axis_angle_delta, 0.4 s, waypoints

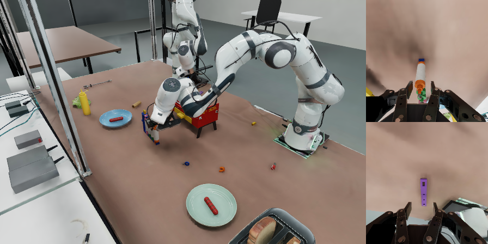R 90 -237 104, -46 -19 -87, 39 -92 0, 53. L 608 43 124, -5 -50 -86, 99 -11 1, 42. Camera 1126 908 806, -53 -65 -55, -78 63 0

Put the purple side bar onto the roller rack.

right position: -1.0 -0.2 -2.0; rotation: 0.01 0.94 -0.35 0.5; gripper: 5.2
left position: -0.9 4.1 6.9; rotation: 0.13 -0.36 -0.92 13.3; gripper: 5.1
